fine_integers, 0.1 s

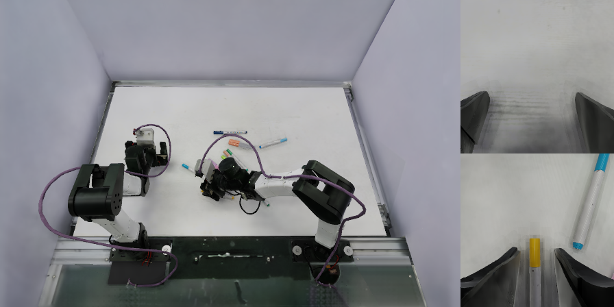R 215 95 37, 21 80 -56, 97 -25 -1, 32. L 371 316 36, 92 1 -40, 0 -100 -2, 92. Camera -164 13 954, 50 -1 -87, 0 -100 1
21479,9457,3750,-18687,-14347,-9867,3230,37139,31554,3580,-26162,131,-17153,9240

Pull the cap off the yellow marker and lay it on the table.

21198,9667,3003,-18508,-14424,-9908,3216,37147,31556,3593,-26159,129,-17159,9240
